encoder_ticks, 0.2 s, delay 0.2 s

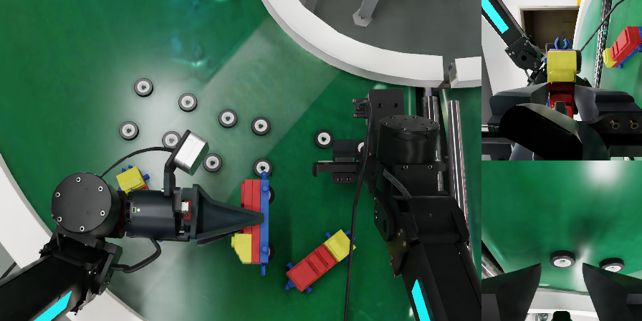R joints 16 136 104 -22 1 0, 569 -105 19, 55 14 -82, -25 97 0, 44. L joints -8 124 56 70 69 -92, 414 29 133, 22 -98 0, 0 0 -100, 31. Camera 328 19 750, 24 6 -97, 24 -97 0
2227,3598,3229,1799,2058,2045,44,1953,3462,2680,2848,2837,998,31

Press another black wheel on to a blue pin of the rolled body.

2227,3601,3222,1810,2058,2045,45,1953,3462,2680,2848,2837,998,16
